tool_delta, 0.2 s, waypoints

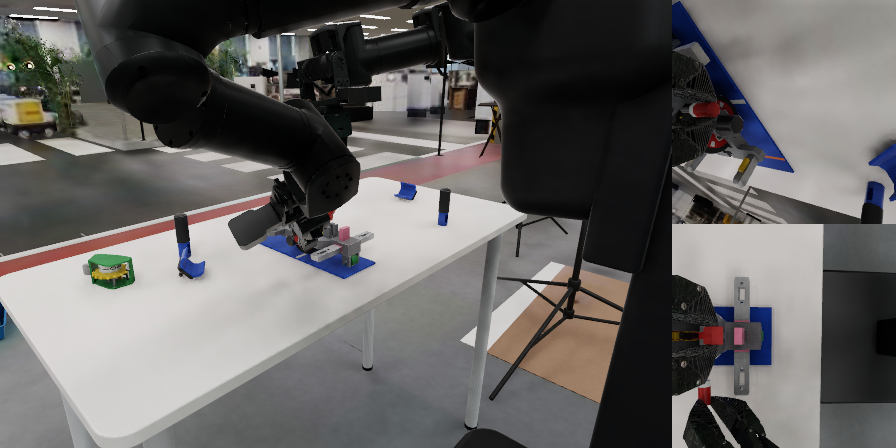R 3 256 880, 13 98 -12, -68 0 -74, 18. L -71 324 829, -13 63 77, -51 -70 49, 14. Camera 403, 0 34 94, 100 0 0

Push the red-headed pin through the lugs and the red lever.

R500500500500500500482 L491499503499498501486
